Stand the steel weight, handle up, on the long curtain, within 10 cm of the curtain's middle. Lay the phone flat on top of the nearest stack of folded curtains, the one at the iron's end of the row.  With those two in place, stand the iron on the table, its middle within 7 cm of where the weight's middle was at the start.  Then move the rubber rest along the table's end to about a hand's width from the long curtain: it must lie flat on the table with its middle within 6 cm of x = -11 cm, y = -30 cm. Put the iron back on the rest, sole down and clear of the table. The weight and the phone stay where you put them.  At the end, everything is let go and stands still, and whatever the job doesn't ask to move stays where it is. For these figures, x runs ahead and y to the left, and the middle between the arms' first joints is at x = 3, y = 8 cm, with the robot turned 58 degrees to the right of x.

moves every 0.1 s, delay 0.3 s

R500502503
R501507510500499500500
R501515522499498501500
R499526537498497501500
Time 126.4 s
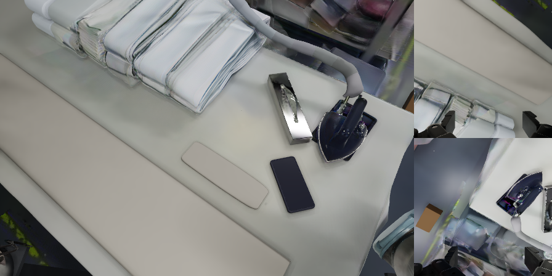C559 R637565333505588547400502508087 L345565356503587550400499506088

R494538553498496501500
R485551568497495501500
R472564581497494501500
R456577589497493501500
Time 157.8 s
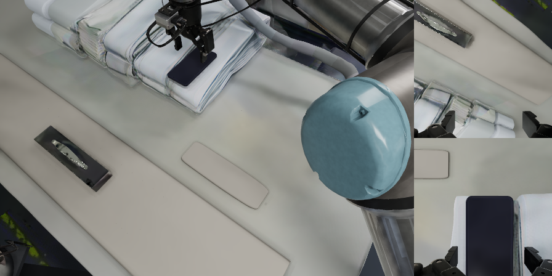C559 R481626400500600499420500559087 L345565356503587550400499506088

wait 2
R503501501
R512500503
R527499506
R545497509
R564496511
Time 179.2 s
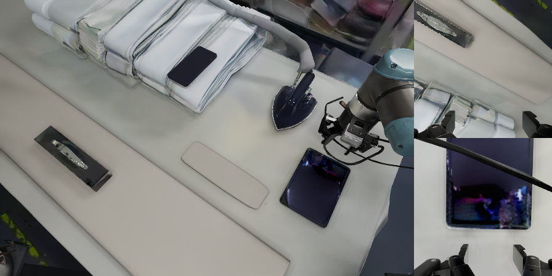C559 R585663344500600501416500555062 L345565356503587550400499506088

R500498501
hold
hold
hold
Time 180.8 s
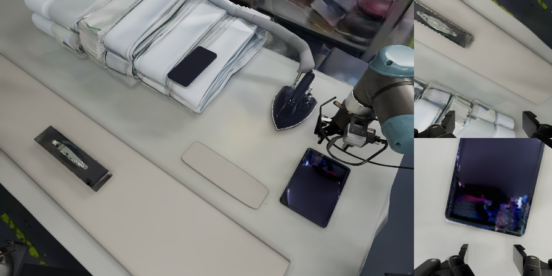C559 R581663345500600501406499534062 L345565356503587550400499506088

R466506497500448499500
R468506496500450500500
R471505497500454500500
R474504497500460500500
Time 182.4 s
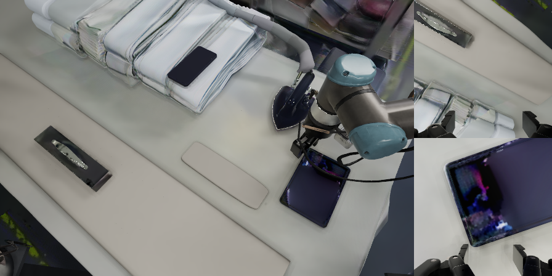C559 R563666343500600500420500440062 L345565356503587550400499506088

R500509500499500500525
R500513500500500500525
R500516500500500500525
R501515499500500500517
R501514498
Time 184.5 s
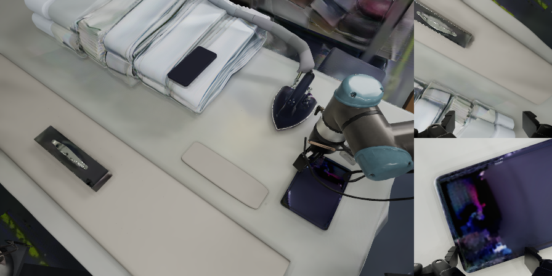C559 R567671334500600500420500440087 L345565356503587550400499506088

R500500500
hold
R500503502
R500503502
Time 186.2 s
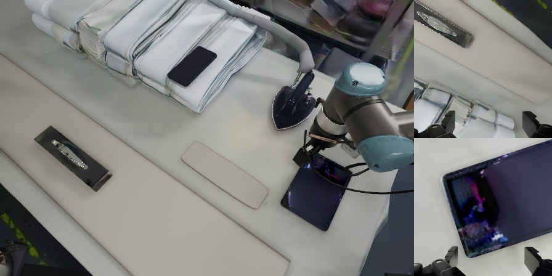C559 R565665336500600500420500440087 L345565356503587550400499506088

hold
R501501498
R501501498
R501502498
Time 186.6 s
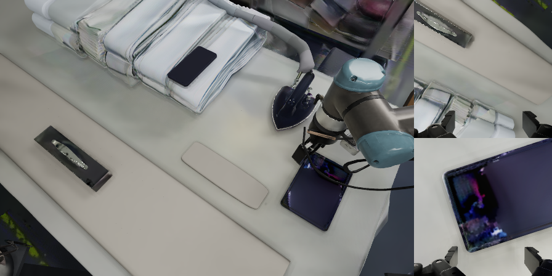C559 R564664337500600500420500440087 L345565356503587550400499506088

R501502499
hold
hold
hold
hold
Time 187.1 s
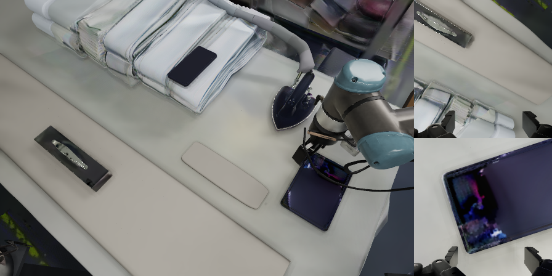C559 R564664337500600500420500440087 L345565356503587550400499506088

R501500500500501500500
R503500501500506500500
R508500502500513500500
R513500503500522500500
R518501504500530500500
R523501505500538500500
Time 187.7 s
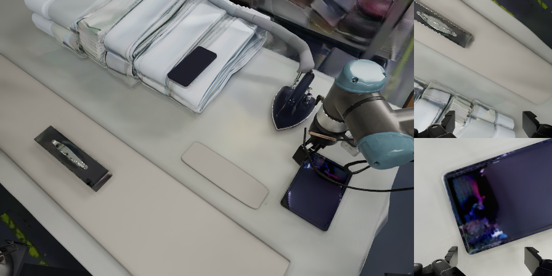C559 R565664337500600500419500442087 L345565356503587550400499506088

R526501506500544500500
R529501506500549500500
R531501506500552500500
R532501505500553500500
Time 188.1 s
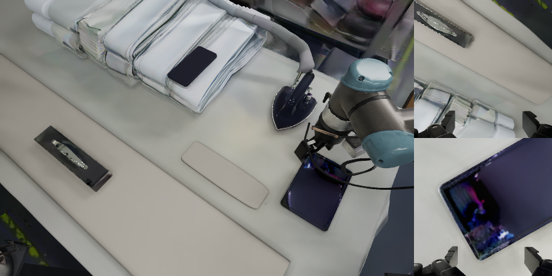C559 R569665338500600500408500461087 L345565356503587550400499506088

R532501504500553500500
R531501504500551500500
R528501503500547500500
R525501502500542500500
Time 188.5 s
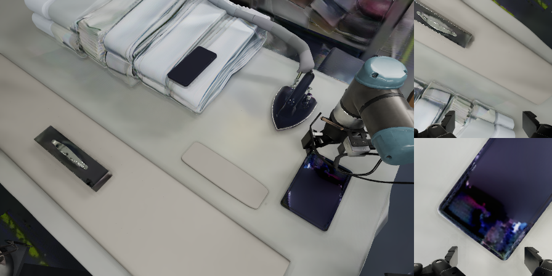C559 R576665339500600499400500503087 L345565356503587550400499506088

R520501502500534500500
R515500501500525500500
R509500501501516499500
R505499500501510499500
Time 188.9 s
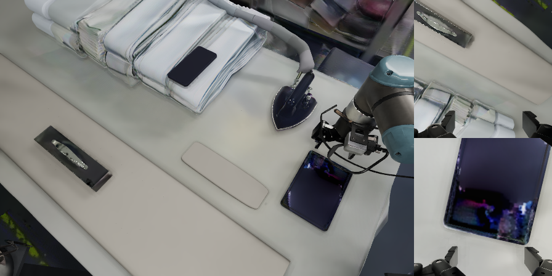C559 R583666340499600499409500542087 L345565356503587550400499506088

R503499500501505499500
R502499500
hold
hold
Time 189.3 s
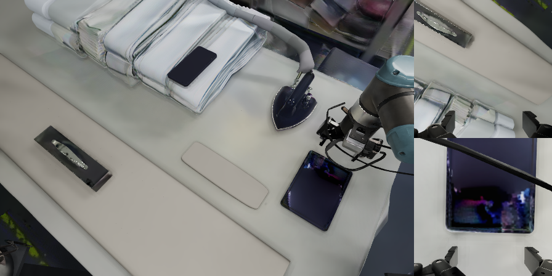C559 R586666340500600500418500557087 L345565356503587550400499506088

hold
hold
R499500500500498501500
R496500501499493501500
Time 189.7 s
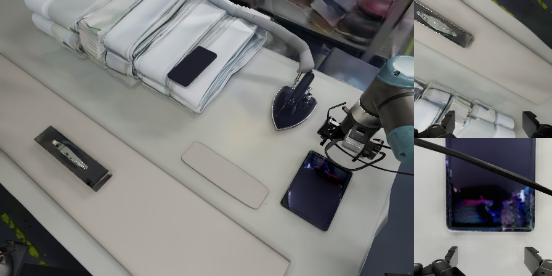C559 R586666340500600500418500558087 L345565356503587550400499506088

R491500501499486501500
R485500501499477500500
R479500502500469500500
R475500502500461500500
R471500502500455500500
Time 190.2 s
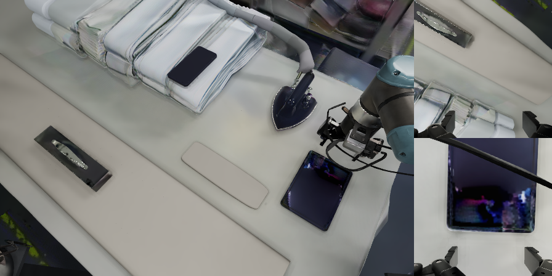C559 R585666340500600500414500552087 L345565356503587550400499506088

R469500502500451500500
R467500502500448500500
R466501501500448500500
R466501500500449500500
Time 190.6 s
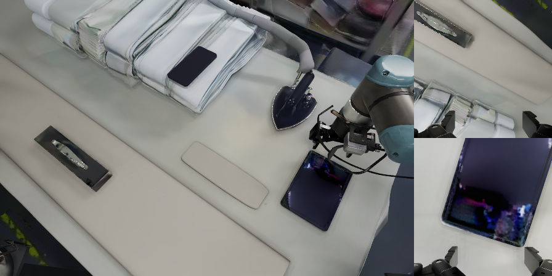C559 R580666341500600500403500526087 L345565356503587550400499506088

R468501499500452500500
R471501499500457500500
R476501499500465500500
R482500499499474500500
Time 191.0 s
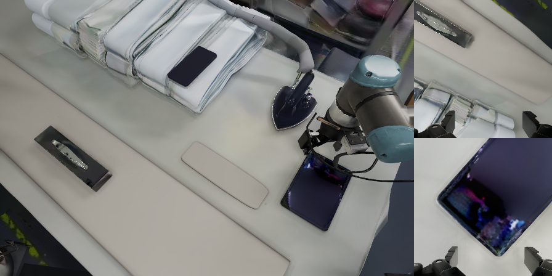C559 R572666341500600500401500483087 L345565356503587550400499506088

R488500499499483500500
R493500499499490500500
R496501500500495500500
R498501500
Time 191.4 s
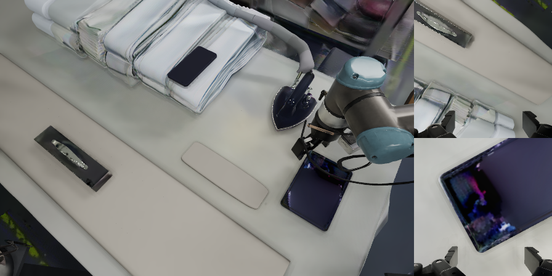C559 R566666341500600500412500452087 L345565356503587550400499506088

hold
hold
hold
hold
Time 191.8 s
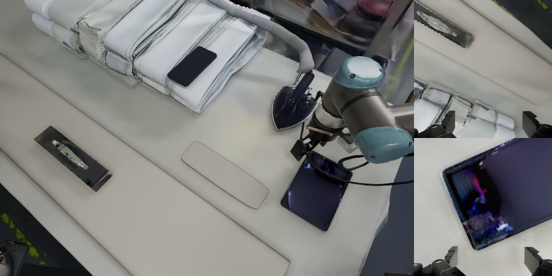C559 R565666340500600500414500448087 L345565356503587550400499506088

hold
R500505499
R500510499
R500515499
R500518500
R500516500
R500514500
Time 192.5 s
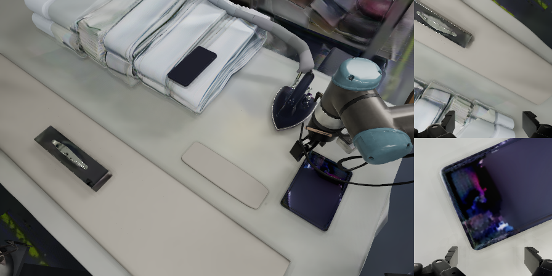C559 R565667341500600500415500448087 L345565356503587550400499506088

R500510499
R500507498
R500504496
R501502494
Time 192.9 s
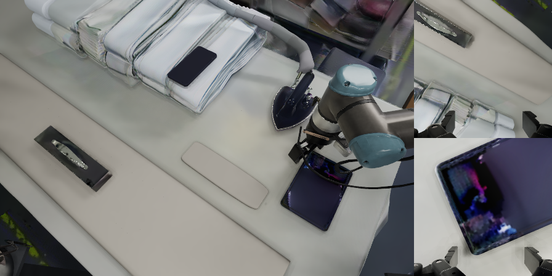C559 R565671341500600500415500448087 L345565356503587550400499506088

R502501490
R502500487
R503499487
R503499487
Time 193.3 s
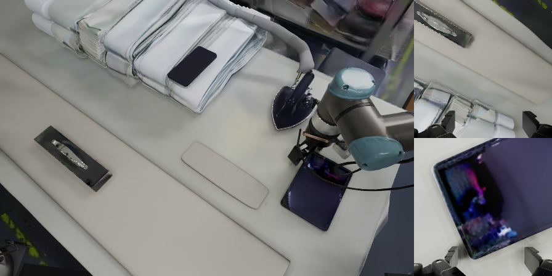C559 R565672340500600500415500448087 L345565356503587550400499506088

R503499488
R504499489
R504499490
R504499490
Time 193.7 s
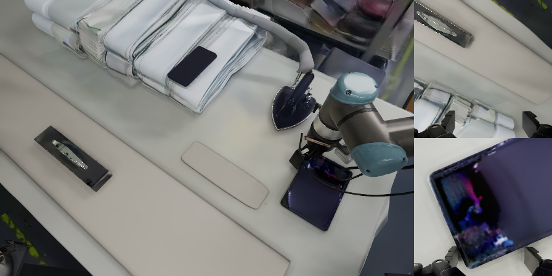C559 R565672337500600500415500448087 L345565356503587550400499506088

R504500490
R504500490
R503493493
R501487497
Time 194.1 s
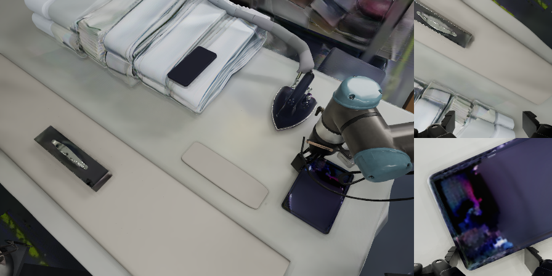C559 R566672334500600500415500448087 L345565356503587550400499506088

R503479500499504500500
R506473502500508500500
R510476504500516500500
R514481504500522500500
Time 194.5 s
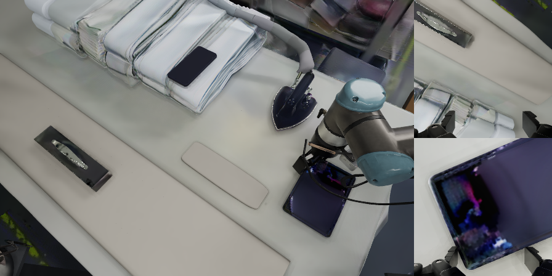C559 R567671332500600500415500448087 L345565356503587550400499506088

R517488504500527500500
R519492504500530500500
R520494504500532500500
R521496503500533500500
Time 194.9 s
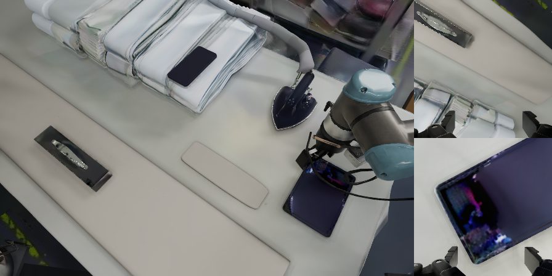C559 R569666333500600500409500458087 L345565356503587550400499506088

R521497502500533500500
R521497502500532500500
R517498502500525500500
R515498502500524500474
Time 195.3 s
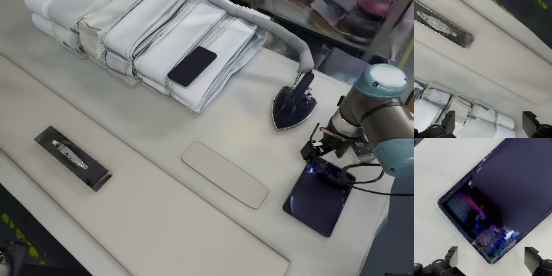C559 R573664334500600500402500482087 L345565356503587550400499506088

R514498502500522500474
R513498502500521500474
R513498502500520500490
R513498501500519500483
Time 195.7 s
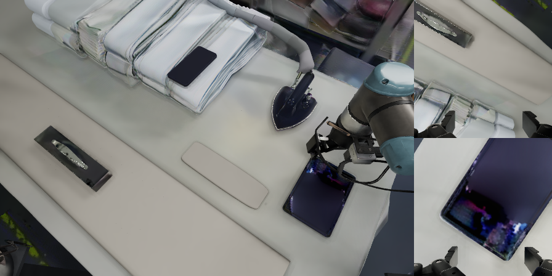C559 R577664334500600500400500506087 L345565356503587550400499506088

R512498501500518500500
R511498501500517500500
R509499501500513500500
R508499501500512500500
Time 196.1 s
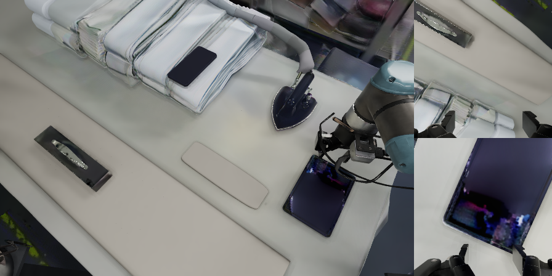C559 R580664335500600500403500523061 L345565356503587550400499506088

R507499501500511500500
R507499501500510500500
R507499500500510500500
R506499500500509500500
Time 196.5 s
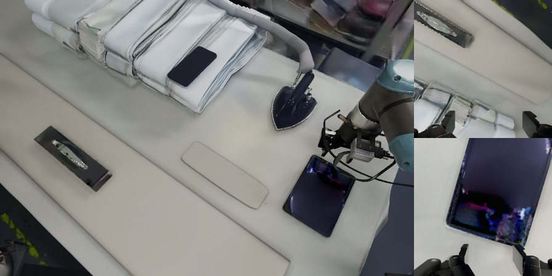C559 R583663335500600500406500534062 L345565356503587550400499506088

R506499500500509500500
R505499500500508500500
R505499500500507500500
R505499500500506500500
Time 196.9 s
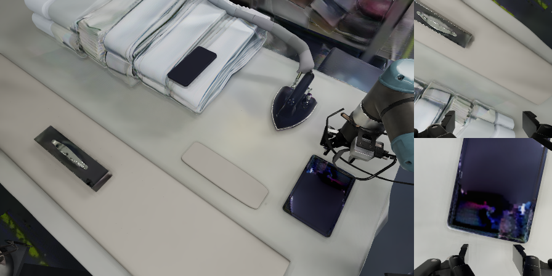C559 R584663335500600500409500542062 L345565356503587550400499506088

R505499500500506500500
R504499500500506500500
R504499500499507500500
R504499501499507500500
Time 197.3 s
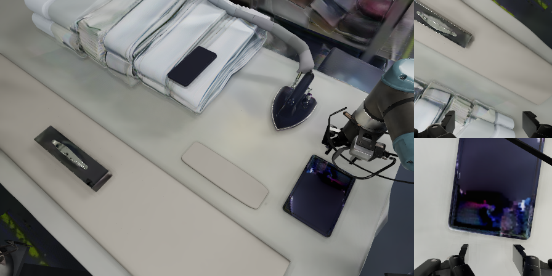C559 R585663336500600500412500547062 L345565356503587550400499506088

R505499501500507500500
R505498502500507500500
R505498501500507500500
R504498501500505500500
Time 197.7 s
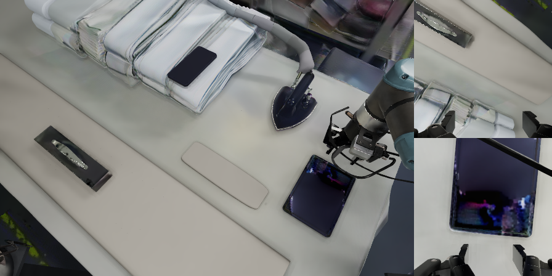C559 R586663335500600500414500552062 L345565356503587550400499506088

R503498501500504500500
R502499501
R502499501
hold
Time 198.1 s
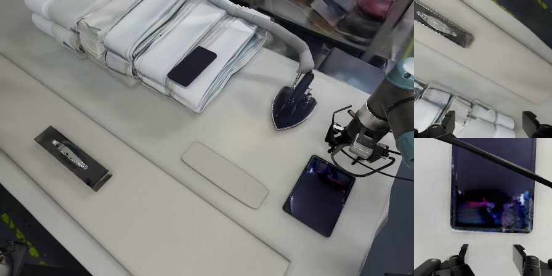C559 R587663336500600500417500556062 L345565356503587550400499506088

hold
hold
hold
hold
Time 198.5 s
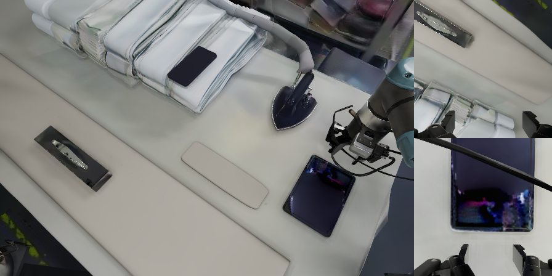C559 R588663336500600500418500558062 L345565356503587550400499506088

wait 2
R498506501
R498512503
R498512503
R498516502
R498519501
R498517500
R499515499
R499512498
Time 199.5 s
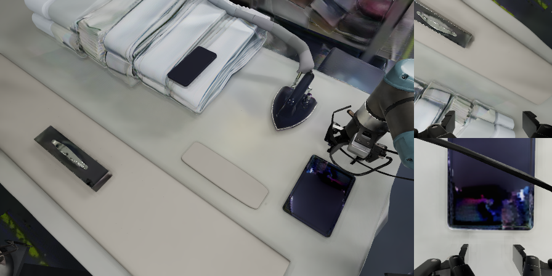C559 R587665337500600500418500558062 L345565356503587550400499506088

R499509498
R497506496
R496504495
R494503492
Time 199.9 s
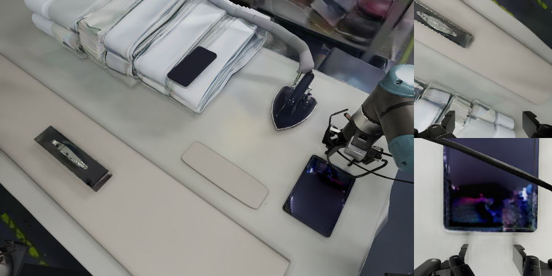C559 R587669337500600500418500558062 L345565356503587550400499506088

R493502490
R492501488500502500500
R493501487
R493501487
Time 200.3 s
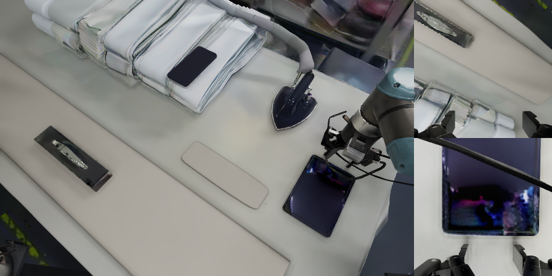C559 R587670336500600500418500558062 L345565356503587550400499506088

R493501487500502500500
R493501487
R492501486500502500500
R492502485
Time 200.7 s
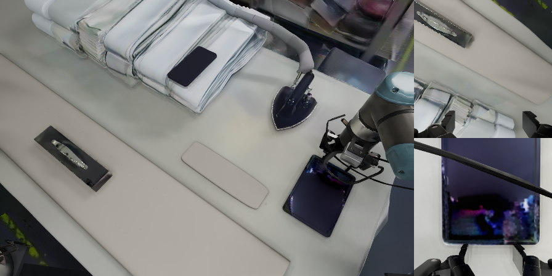C559 R585670334500600500419500559062 L345565356503587550400499506088

R500500500500500500500
R500500500
R501499502
R501499502
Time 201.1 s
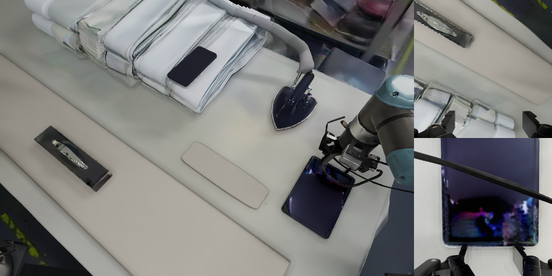C559 R584669332500600501420499560062 L345565356503587550400499506088

R501499502
hold
hold
R503493503
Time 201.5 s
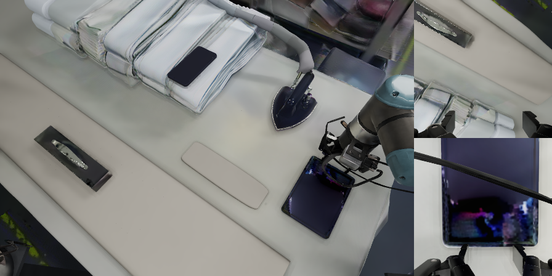C559 R584669332500600501420499559062 L345565356503587550400499506088

R505486505
R510480512
R514475519
R512480516
R509486512
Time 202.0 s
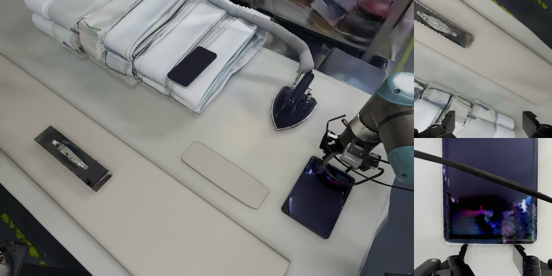C559 R584668333500600501420500559062 L345565356503587550400499506088

R506492507
R503496504
R502498502
hold
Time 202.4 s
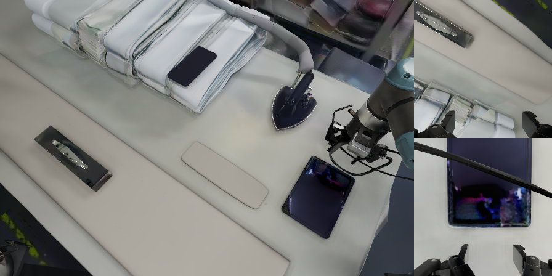C559 R587663336500600501420500559062 L345565356503587550400499506088

hold
hold
hold
hold
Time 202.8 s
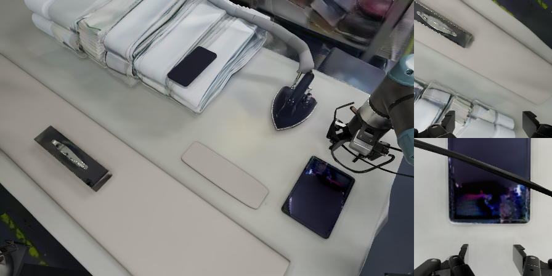C559 R588662337500600501420500559062 L345565356503587550400499506088

R494488508
R490476517
R483459532500499500500
R477445543
R478451541
R481461536
R484473529499499500500
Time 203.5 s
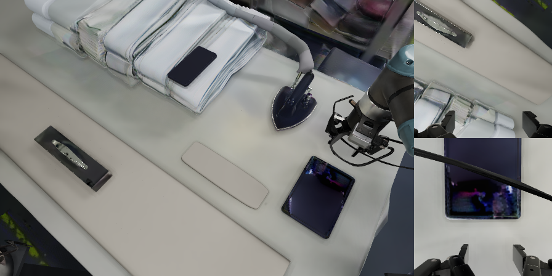C559 R586657341500600501419500559062 L345565356503587550400499506088

R487481524
R488486522
R489488521
R489489520500499500500
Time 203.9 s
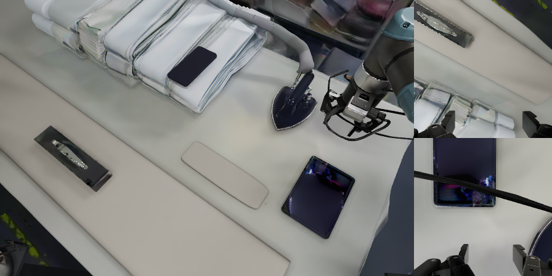C559 R581647350500600501419499559062 L345565356503587550400499506088

R489490520
R491493515
R491495516
R491497517
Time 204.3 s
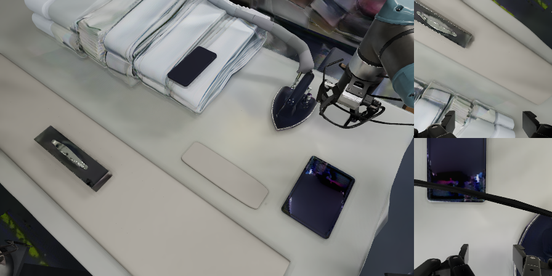C559 R579644355500600501419500558062 L345565356503587550400499506088

R490498519
R489499520499499500500
R489500521
R489500521
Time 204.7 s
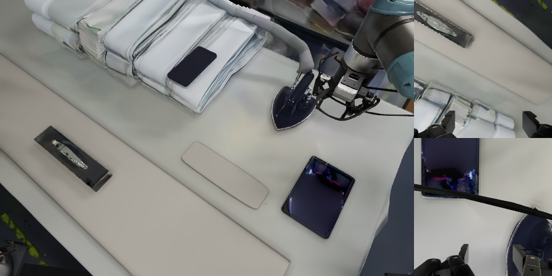C559 R576642360500600501418500558062 L345565356503587550400499506088

R488500522
R488500522
R491500517
R491500517
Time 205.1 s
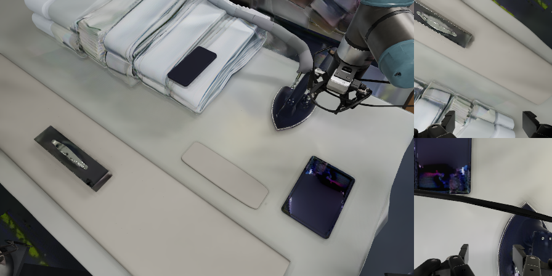C559 R574642364500600500418500557062 L345565356503587550400499506088

R491501517
R490501519500499500500
R489501520
R489501520
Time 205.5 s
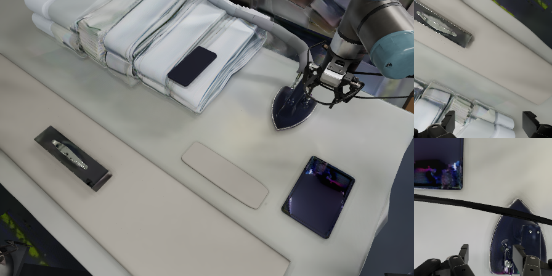C559 R572642369500600500418500557062 L345565356503587550400499506088

R489501520
R490501518
R491501517
R492501515
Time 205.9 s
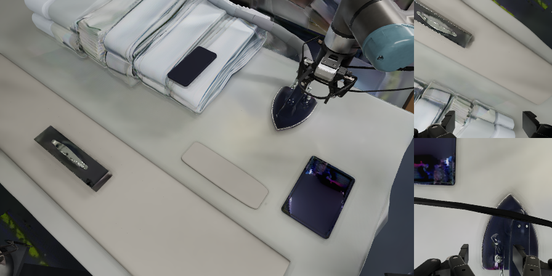C559 R569642374500600500417500556062 L345565356503587550400499506088

R493501513
R493501512
R494501511
R494501510
